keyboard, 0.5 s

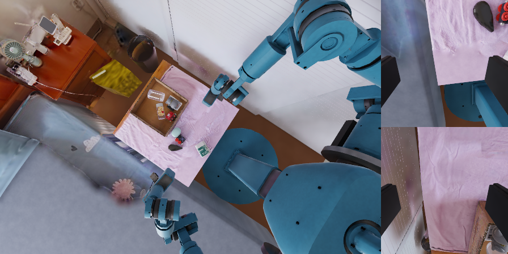R 110 893 211, 0 100 9, -55 7 -83, 72. L -126 833 -199, -1 100 6, 64 -4 76, 72. Camera 1052, 0 100 5, 100 0 0

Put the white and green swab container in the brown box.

L> d96 f105 w50 i4 e8 j5
